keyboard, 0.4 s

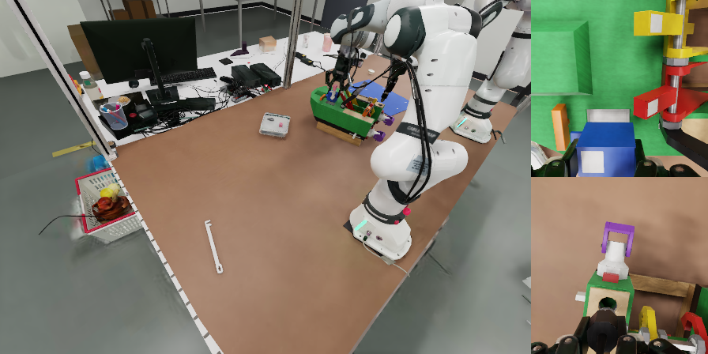R 653 542 1106, 0 100 0, -43 0 -90, 28. L 384 550 1095, -8 99 -12, 81 -1 -58, 48. Camera 752, 5 74 67, 100 -7 0

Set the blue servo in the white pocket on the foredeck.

R> x27 L> r1 s1 x40
